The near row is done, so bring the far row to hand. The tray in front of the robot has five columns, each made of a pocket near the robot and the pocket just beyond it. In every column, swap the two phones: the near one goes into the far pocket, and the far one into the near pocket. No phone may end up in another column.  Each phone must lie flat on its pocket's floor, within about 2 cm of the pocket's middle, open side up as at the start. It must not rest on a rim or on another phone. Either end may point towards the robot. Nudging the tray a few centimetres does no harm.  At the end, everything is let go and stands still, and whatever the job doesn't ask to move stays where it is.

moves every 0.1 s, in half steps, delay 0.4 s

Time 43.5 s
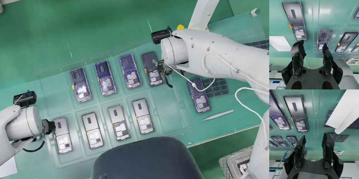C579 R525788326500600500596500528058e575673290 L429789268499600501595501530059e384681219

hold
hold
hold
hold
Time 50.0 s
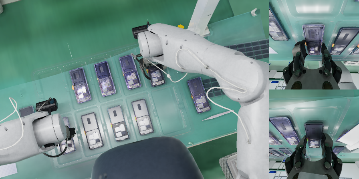C579 R516795331501600499596500529050e568686293 L439794265499600499595501530049e394674237

R541486372e594492482 L458490646
R539502374 L459506642504498501490
R531518403 L469524604
R520528435498498501490 L483532570
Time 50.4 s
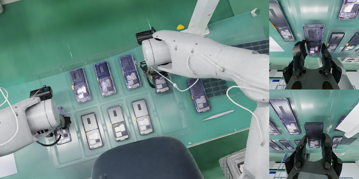C579 R522789316502600501596498529050e578680292 L434788280501600498595500530049e397670239

R508536471 L496542530e509546521
R503542490e477506508 L503544511e501546511
R499536502e471496509 L509538498
R502528507 L505528504
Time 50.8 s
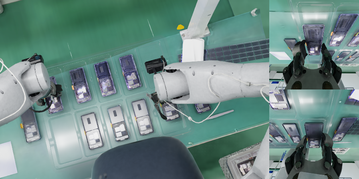C579 R528792297500600501595500530050e589681290 L427792302500600500595500531049e404674247

R498514508502500501514 L507514506500502500514
R499506504502500501509 L507504504500502500509
R497500503502500501505e485484502 L508500502501500498506
Re485482502 L507500504
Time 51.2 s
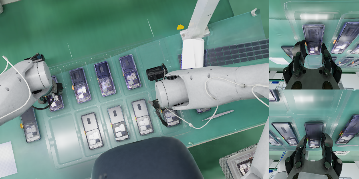C579 R529800295500600500595500530050e587683291 L426800303500600499595501531049e405681250

R500496508 L507498504
R498496506 L505496504
R498496506 L505498504
R499498504 L504498501
